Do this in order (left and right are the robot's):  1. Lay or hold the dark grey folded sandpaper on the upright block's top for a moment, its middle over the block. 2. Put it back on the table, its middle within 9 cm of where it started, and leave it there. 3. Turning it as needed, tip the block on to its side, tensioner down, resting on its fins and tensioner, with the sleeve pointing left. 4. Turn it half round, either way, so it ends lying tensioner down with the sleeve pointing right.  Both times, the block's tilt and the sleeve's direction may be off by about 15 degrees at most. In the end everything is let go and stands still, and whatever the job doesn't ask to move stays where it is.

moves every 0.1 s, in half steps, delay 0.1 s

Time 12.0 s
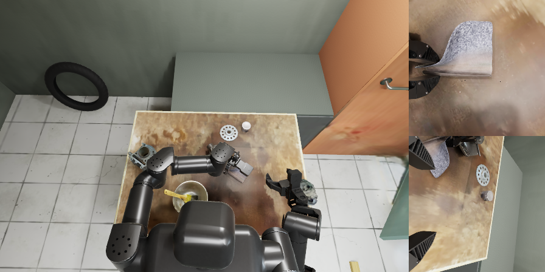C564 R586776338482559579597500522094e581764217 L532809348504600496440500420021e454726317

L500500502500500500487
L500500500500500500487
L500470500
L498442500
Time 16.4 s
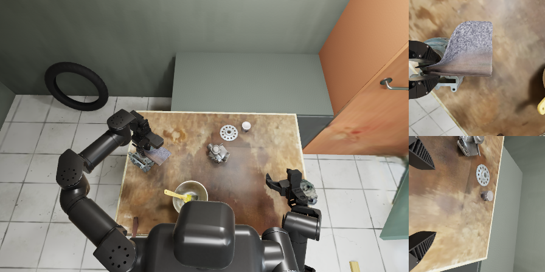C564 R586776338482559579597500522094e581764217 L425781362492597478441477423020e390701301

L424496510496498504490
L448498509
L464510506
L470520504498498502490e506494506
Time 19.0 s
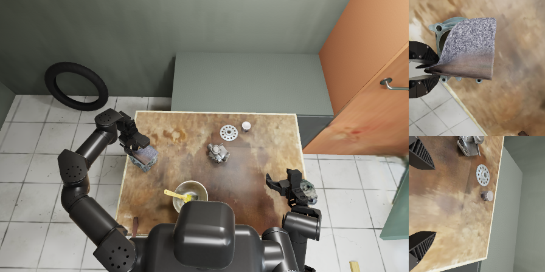C564 R586776338482559579597500522094e581764217 L408788365490597476442475423019e391701302

L500506498
L498506498
L498506498
L500506498
L500504498
L500504498
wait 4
L506474498
L512444497
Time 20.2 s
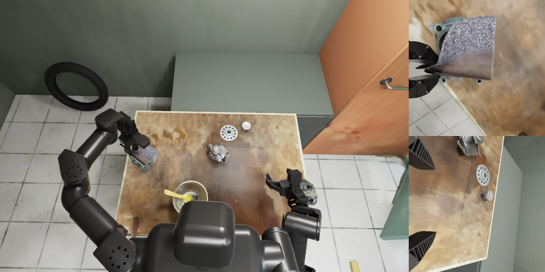C564 R586776338482559579597500522094e581764217 L408788364490596475442474423019e391701303

L540446498
L564468494
L573482486504504498490
L548484493
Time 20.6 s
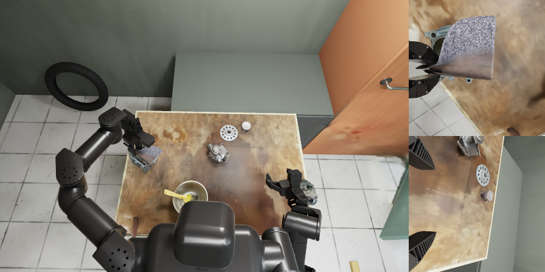C564 R586776338482559579597500522094e581764217 L416782362490596476443474422019e390698302

L548490495
L560498491504500498490
L577500488504502496490
L552498491
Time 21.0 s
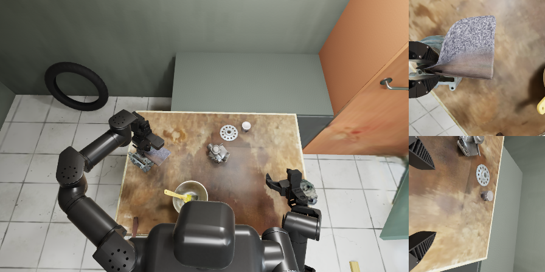C564 R586776338482559579597500522094e581764217 L427782360491597478442477422019e391697302

L552498491
L561502489504500498490
L577502486
L549500487
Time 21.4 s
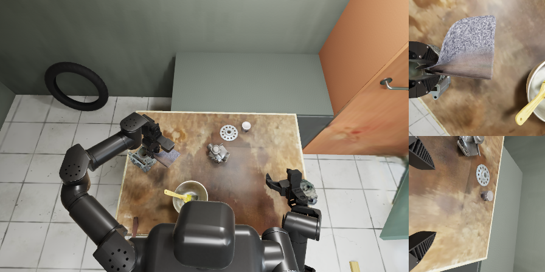C564 R586776338482559579597500522094e581764217 L439782359492598480442479421019e393697304

L551500489502502496490
L563504488
L577504484502502498490
L549502489
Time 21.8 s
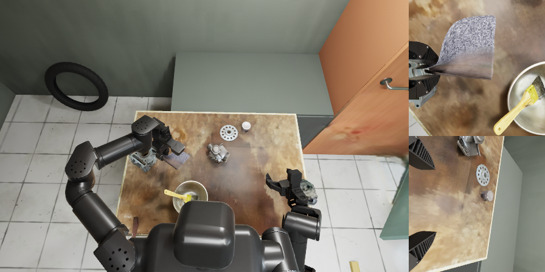C564 R586776338482559579597500522094e581764217 L451784356493598481442481421019e397697307

L549500487502502498490
L561502487
L577504482502502496490
L549502489
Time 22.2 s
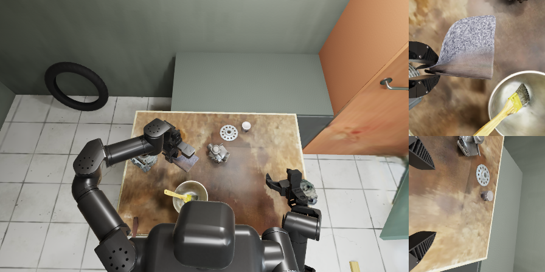C564 R586776338482559579597500522094e581764217 L462785354494598483441482421019e402698311

L547500489502502498490
L561502489
L577504482502502498490
L549502487
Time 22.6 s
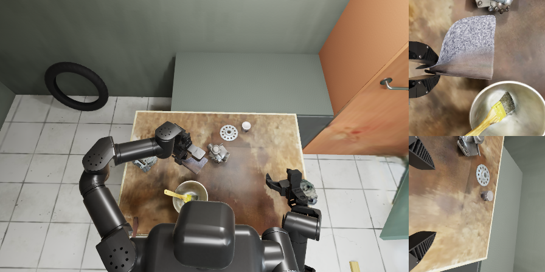C564 R586776338482559579597500522094e581764217 L474786352495599484441484421019e408699315

L549500487502502498490
L561502489504500496490
L575504482
L547502487
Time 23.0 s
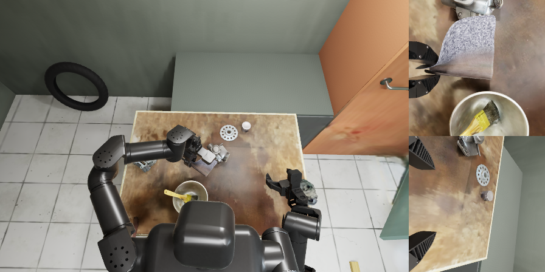C564 R586776338482559579597500522094e581764217 L486787349497599486441487421019e416700318

L550502491
L562502492504498498490
L575504484e551524511
L547500487e530520506
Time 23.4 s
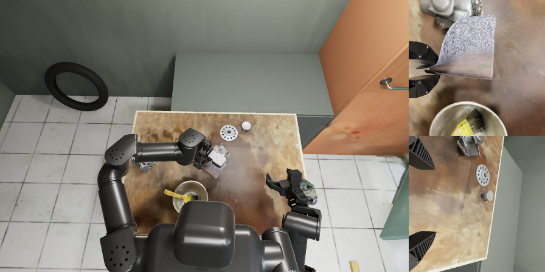C564 R586776338482559579597500522094e581764217 L497788347497599488441489420019e425702321

L549502487500500496490
L560502493
L573504486502502498490
L548502491
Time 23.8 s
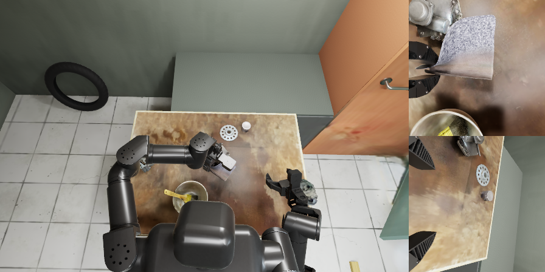C564 R586776338482559579597500522094e581764217 L509789344499599489440490421019e433706322

L548506491502500498490
L558512491
L571516484502500498490
L546508491
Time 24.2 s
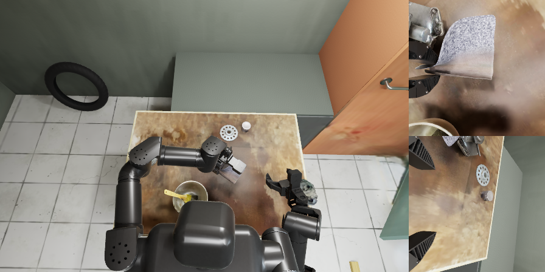C564 R586776338482559579597500522094e581764217 L520792342500600490440492421019e443709322

L534524494502500498490e528532492
L534538498e528542490
L531540486
L516532495
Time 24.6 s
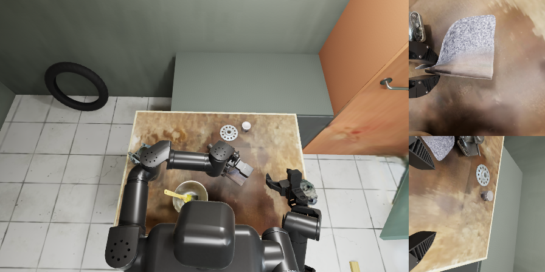C564 R586776338482559579597500522094e581764217 L528797340501600492440494420019e450715321

L506530502
L502528500
L502522500
L502518500e500524494
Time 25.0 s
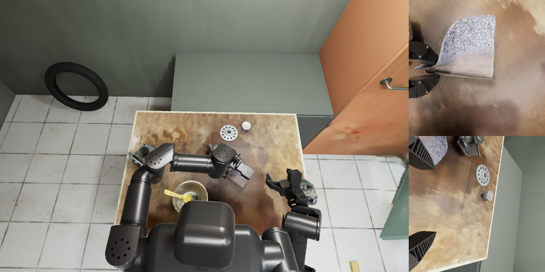C564 R586776338482559579597500522094e581764217 L530804340501600491440494420019e453719320

L502510500e498522494
L502510496
L500510502
L500512502
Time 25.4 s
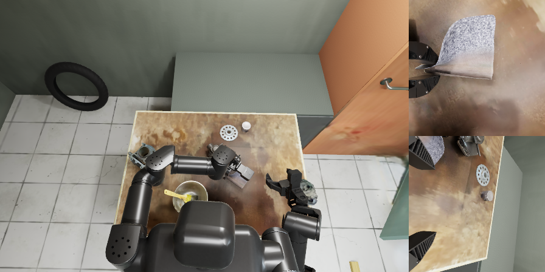C564 R586776338482559579597500522094e581764217 L530807340501600491440494420019e453722319

L500512502
L500508502
L500502502502500500518
L500502502502500500518e496510496
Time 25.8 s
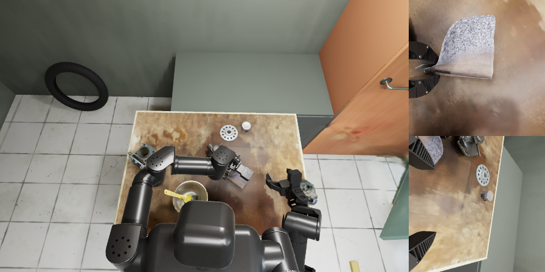C564 R586776338482559579597500522094e581764217 L530808340501600492440494420019e454723318

L500500498500500500515e496510498
L502498496498500498506
L500496500
L500496504
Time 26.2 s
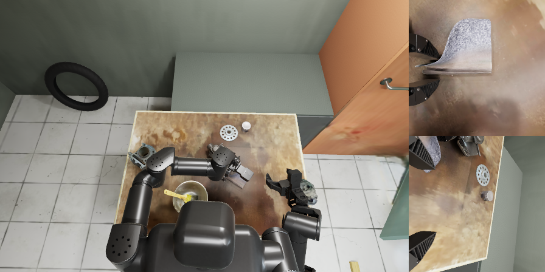C564 R586776338482559579597500522094e581764217 L530809340501600492440494420035e453724318

hold
hold
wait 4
L500466502
L498432504
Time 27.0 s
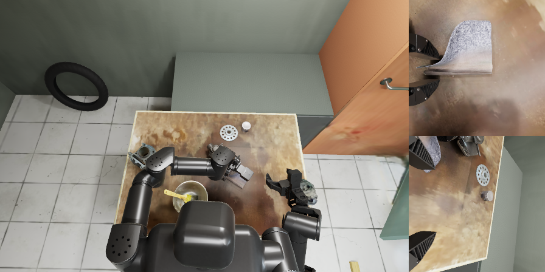C564 R586776338482559579597500522094e581764217 L530808340501600491440494420035e453723318

L496406508504500500500
L490402507
L468428508504498502534
L447456511504498502534
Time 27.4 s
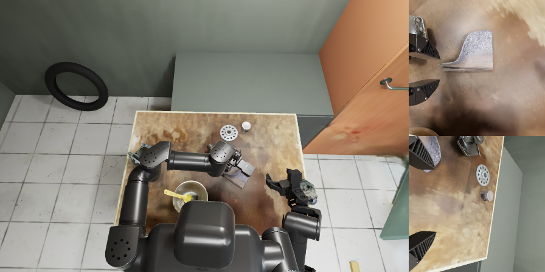C564 R586776338482559579597500522094e581764217 L527791341501600493440495420039e449715321

L436472508502500504527
L434482508504500504511
L430492508e436498496
L426496506502498502500e433502492
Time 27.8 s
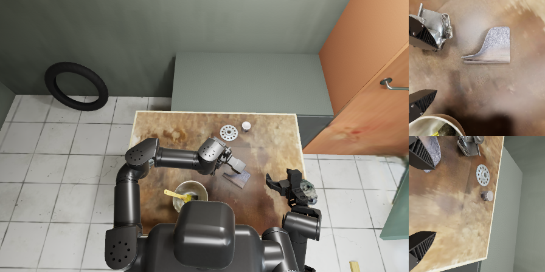C564 R586776338482559579597500522094e581764217 L514785343499600496441496419069e438711322

L458500498
L460500500
L442498505502500502500
L427496512
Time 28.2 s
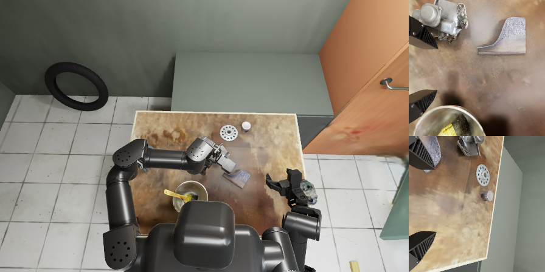C564 R586776338482559579597500522094e581764217 L503785344498600496442495419070e427711320

L458498504
L458498504502500502500
L442498505504502504500
L426496510
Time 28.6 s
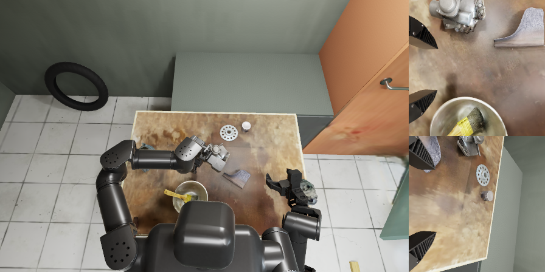C564 R586776338482559579597500522094e581764217 L492784346497600498442496419070e418709318

L458498504
L458498504502498502500
L442498505
L426498510504498502500
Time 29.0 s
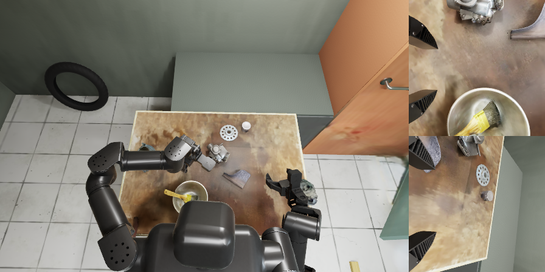C564 R586776338482559579597500522094e581764217 L481784347495600499442496418070e409707314

L456498506
L458498502
L442496505502500502500
L426496510
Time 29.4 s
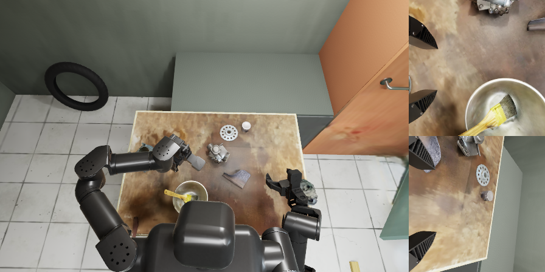C564 R586776338482559579597500522094e581764217 L470783348494600501443497418070e400706309

L458498504
L458498506502500502500
L442498507
L426498508502498502500
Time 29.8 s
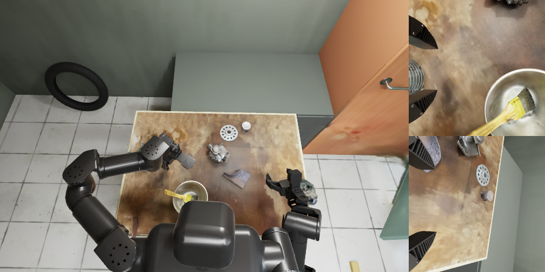C564 R586776338482559579597500522094e581764217 L458783350493600502443498418070e392704303

L456498506
L456498506502498502500
L440498507
L426498510504498504500
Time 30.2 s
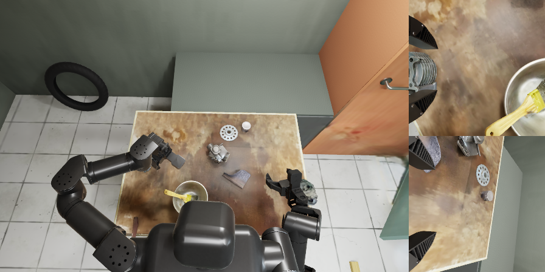C564 R586776338482559579597500522094e581764217 L447782351492600503443498418070e386703297

L456498508
L458498506
L440498509502498500500
L429500512
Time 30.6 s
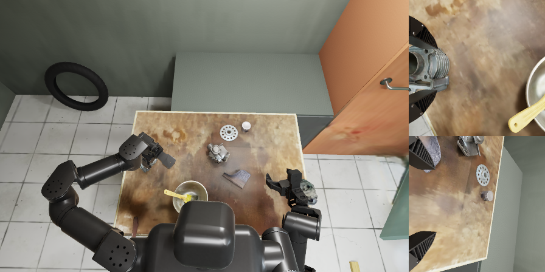C564 R586776338482559579597500522094e581764217 L436782352491599505444499417070e381702291

L454500507502498502500
L464504506
L468506504
L466508504
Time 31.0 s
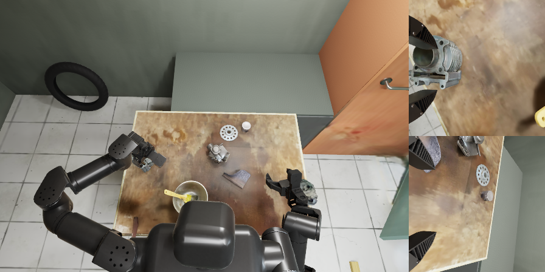C564 R586776338482559579597500522094e581764217 L427782354490599506444499417070e378702285

L472506504502498502500
L476506503
L482504503
L484504503
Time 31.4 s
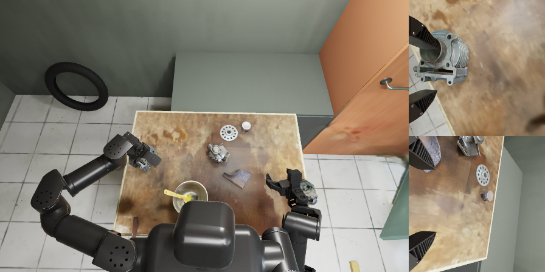C564 R586776338482559579597500522094e581764217 L422783354489599507445500417070e376702283

L484504503
L484504503
L486504503
L492504500
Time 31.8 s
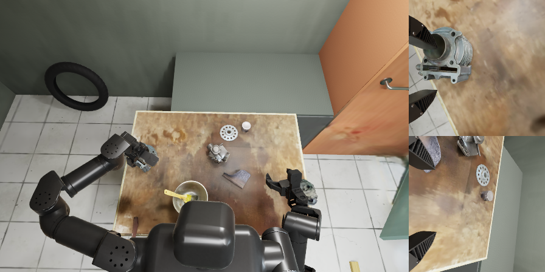C564 R586776338482559579597500522094e581764217 L419783355489599507445500416070e376702282

L496502500e500510496
hold
L500504498
hold
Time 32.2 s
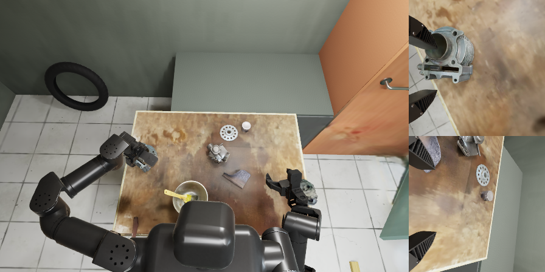C564 R586776338482559579597500522094e581764217 L418783355489599507445500416070e375703281

hold
hold
hold
L494522504
L488544509
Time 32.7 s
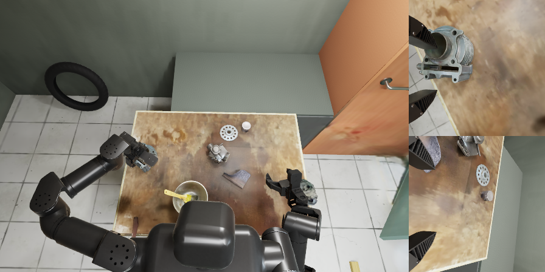C564 R586776338482559579597500522094e581764217 L418784355489599507445500416070e376704281

L488552505498498502500
L492548500
L496546500
L494542500
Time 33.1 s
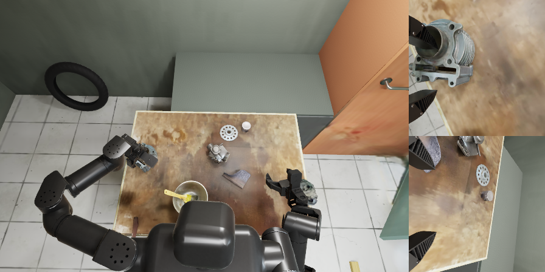C564 R586776338482559579597500522094e581764217 L416793357489599507446500416070e377706283

L496530498
L498524498
L500522500
L500520498
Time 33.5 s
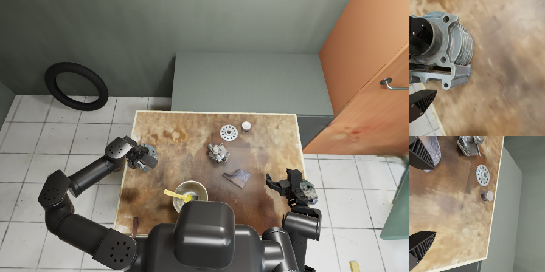C564 R586776338482559579597500522094e581764217 L415799357489599507446500416070e377707284

L500518498
L500516498
L500516498
L500516500
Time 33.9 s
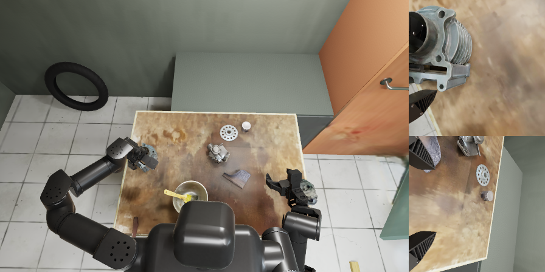C564 R586776338482559579597500522094e581764217 L414802357489599507446500416070e378708285

L500514498
L500508498
L500504498
hold
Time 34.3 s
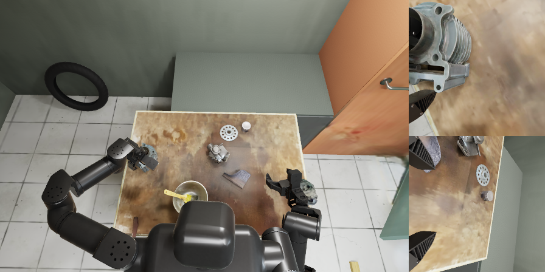C564 R586776338482559579597500522094e581764217 L414804357488599507446499416070e378709285

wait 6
L502502500500500500460
L500500500500500500460
L500500500500500500460
L500500500500500500460
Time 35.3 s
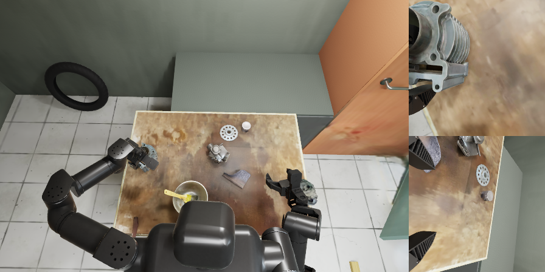C564 R586776338482559579597500522094e581764217 L415804357489599506446499416054e378709285

L498500500500500500460
L498500500500500500460
L502472500500498498490
L504446500498498496490
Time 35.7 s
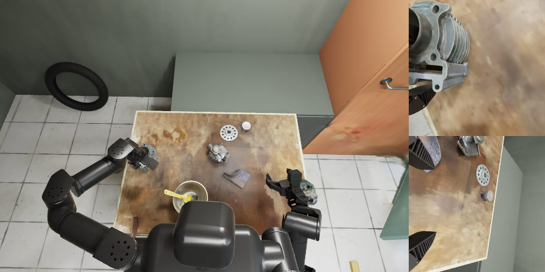C564 R586776338482559579597500522094e581764217 L414804357489599506446499416054e378709285

L520436505493492484490
L535440514492488472490
L531458510488486471490
L526468507486484473490
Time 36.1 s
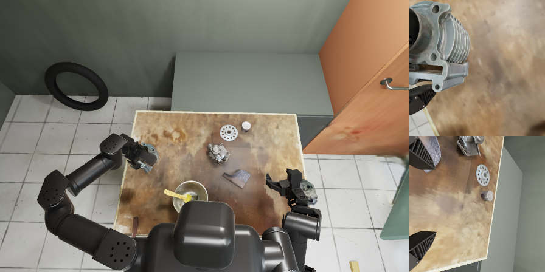C564 R586776338482559579597500522094e581764217 L419796354502600496451497413054e377707284

L530474506486484473490
L534480504486484471490
L532482502486484471490
L532482502486486471490
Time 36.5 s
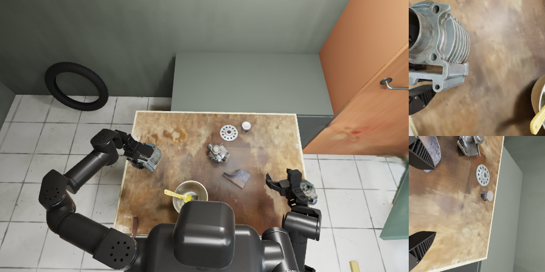C564 R586776338482559579597500522094e581764217 L424793353523596485462495408054e378707285

L534482500486486471490
L532484500484484471490
L534482500484484471490
L534482502486486471490
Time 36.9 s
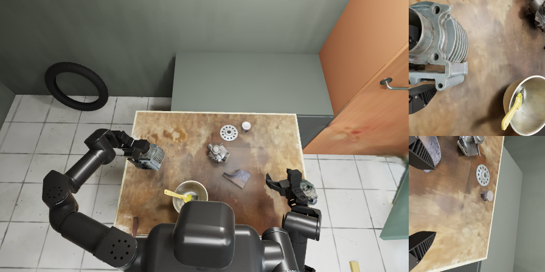C564 R586776338482559579597500522094e581764217 L431792351544587477471490405052e379710287

L534480500486486469490
L534482500484486469490
L534482500484486471490
L536482500484486471490
